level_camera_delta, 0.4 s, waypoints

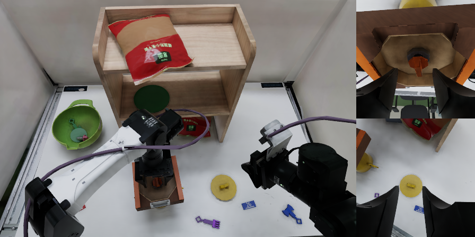R 201 549 237, -45 51 73, 85 0 53, 35. L -58 663 224, -2 100 0, 99 2 13, 53. Camera 831, 1 83 56, 100 -2 0

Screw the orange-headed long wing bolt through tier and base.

R500500500500500500501 L503500501501484497501
